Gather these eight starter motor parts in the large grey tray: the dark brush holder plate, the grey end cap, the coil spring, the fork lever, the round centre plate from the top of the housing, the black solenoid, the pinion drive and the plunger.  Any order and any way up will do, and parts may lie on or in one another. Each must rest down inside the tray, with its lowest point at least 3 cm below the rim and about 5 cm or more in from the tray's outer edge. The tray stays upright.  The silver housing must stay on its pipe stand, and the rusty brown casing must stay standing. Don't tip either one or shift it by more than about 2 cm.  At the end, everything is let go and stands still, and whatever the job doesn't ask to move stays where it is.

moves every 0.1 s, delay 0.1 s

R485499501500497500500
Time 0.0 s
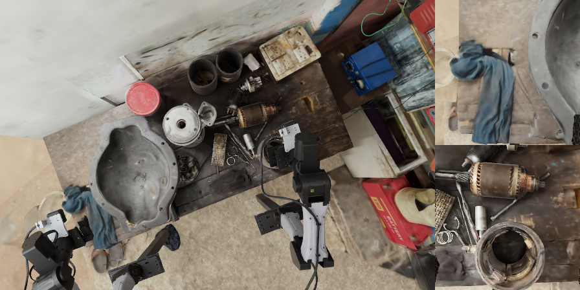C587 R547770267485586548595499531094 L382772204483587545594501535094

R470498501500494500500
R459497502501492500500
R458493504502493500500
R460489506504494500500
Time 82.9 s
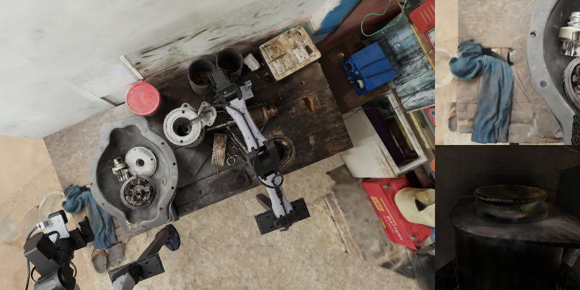C587 R507841317506599514540510409052 L383772204483587546594501534093

R503415500511497506490
R504423498509498506490
R503424501511499506490
R501424505513500507490
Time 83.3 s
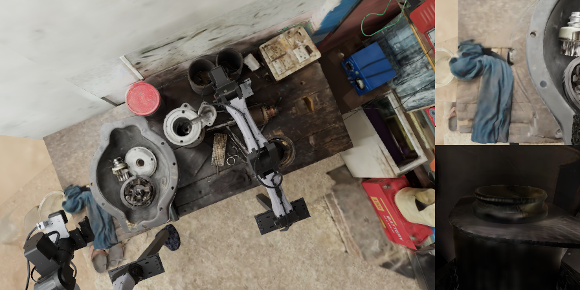C587 R507839315506599511542507410052 L383772204483587546594501534093

R501427507513500506490
R501428506513500506490
R501428506513500506490
R505411500518497511490
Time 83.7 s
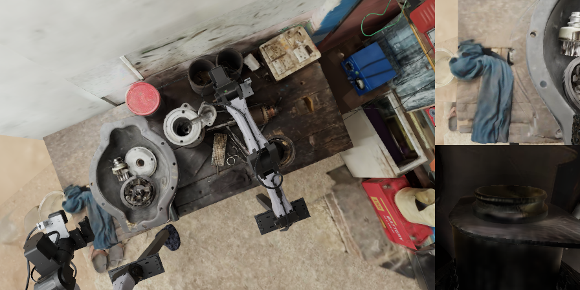C587 R507838315505599511542508410052 L383772204483587546594501534093

R505412500518497511490
R505414502518498510490
R500422510518499509490
R502418504521496512490
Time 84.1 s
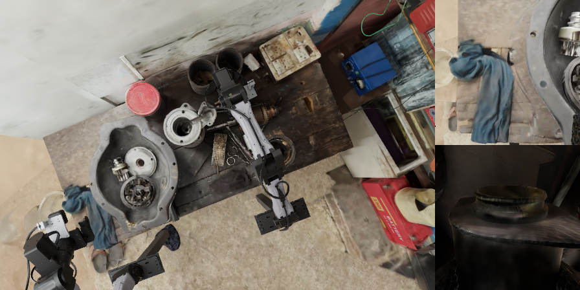C587 R509829313501599516544514411052 L383772204483587546594501534093

R503426501518496511490
R502427502517497510490
R499428510518499509490
R505424493515496509490
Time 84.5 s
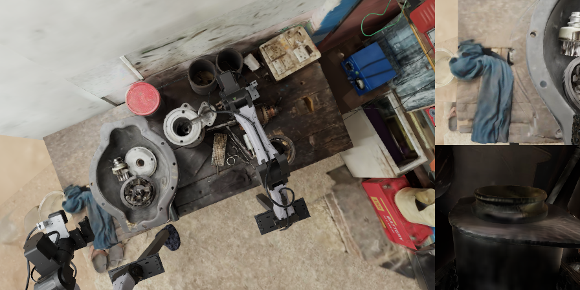C587 R510826311498598517546516413052 L383772204483587546594501534093

R506428491514496509490
R505429493514497508490
R510421484513495509490
R508429486512496508490
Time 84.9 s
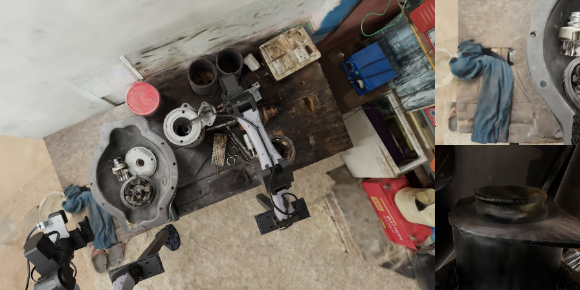C587 R512820306495598518549518415052 L383772204483587546594501534093

R511429475510495508490
R512428470509494507490
R513429462507492507490
R510436470508494507490
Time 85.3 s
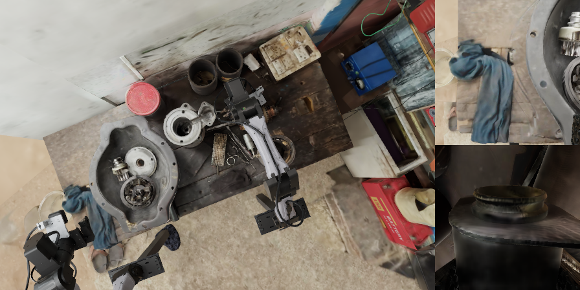C587 R515814300493598516553517417052 L383772204483587546594501534093

R509438467508493507490
R508440464508492506490
R508441460507492505490
R506444466507493506490
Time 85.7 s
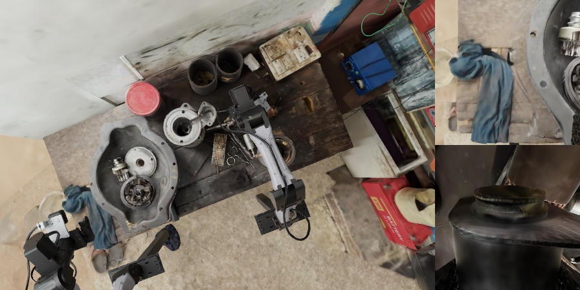C587 R517807292492599514558516420052 L383772204483587546594501534093

R502446467508493506490
R499451470509493506490
R497454470509493505490
R496455472509493505490
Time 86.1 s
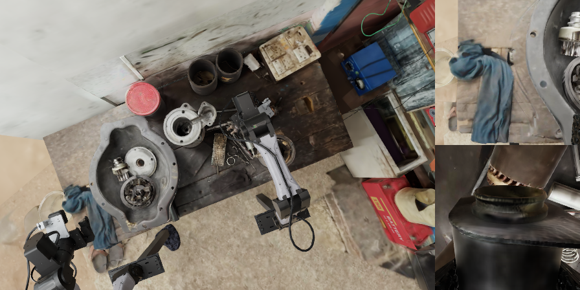C587 R518802285491599513561516423052 L383772204483587546594501534093

R496456475510494505490
R498458479510495506490
R500459480510496506490
R500460481509496506490
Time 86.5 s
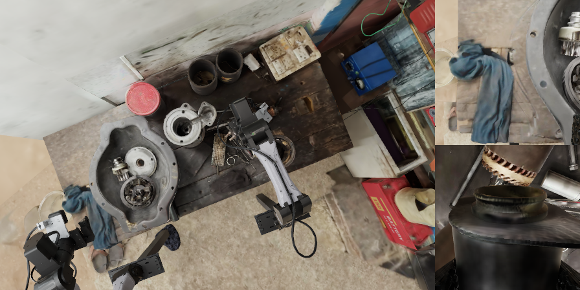C587 R517800281490599514565517426052 L383772204483587546594501534093

R499460480509496506490
R498460480509496506490
R499461483509497506490
R500463485509497506490
